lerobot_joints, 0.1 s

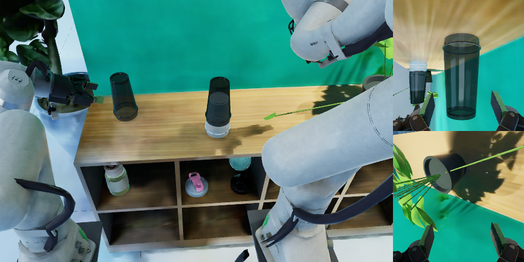R joints 20 -32 -32 -153 -71 126 -146, 421 -512 579, 25 -62 -74, 9 78 -62, 87. L joints 96 71 -73 -143 18 156 -94, 513 247 409, 29 -82 -50, 93 35 -3, 88. Camera -427 -18 1092, 73 -6 -68, -8 -100 0
{"right_j1.pos": 19.5, "right_j2.pos": -32.4, "right_j3.pos": -31.7, "right_j4.pos": -152.6, "right_j5.pos": -71.0, "right_j6.pos": 126.4, "right_j7.pos": -145.9, "right_grip.pos": 100, "left_j1.pos": 96.2, "left_j2.pos": 71.5, "left_j3.pos": -72.6, "left_j4.pos": -142.5, "left_j5.pos": 17.7, "left_j6.pos": 156.3, "left_j7.pos": -94.5, "left_grip.pos": 100}

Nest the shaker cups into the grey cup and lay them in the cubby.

{"right_j1.pos": 19.5, "right_j2.pos": -32.4, "right_j3.pos": -31.7, "right_j4.pos": -152.6, "right_j5.pos": -71.0, "right_j6.pos": 126.4, "right_j7.pos": -145.9, "right_grip.pos": 100, "left_j1.pos": 96.9, "left_j2.pos": 73.1, "left_j3.pos": -73.6, "left_j4.pos": -143.1, "left_j5.pos": 15.8, "left_j6.pos": 156.8, "left_j7.pos": -91.5, "left_grip.pos": 100}
